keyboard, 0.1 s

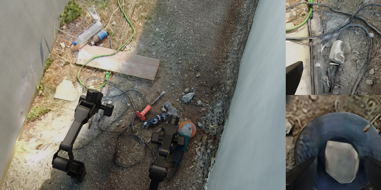R 138 1744 477, -1 100 0, 99 1 -14, 49. L -233 1562 652, 20 82 54, 94 0 -35, 85. Camera 1764, 0 91 41, 100 0 0

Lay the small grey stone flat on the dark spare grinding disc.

R> r15 s1
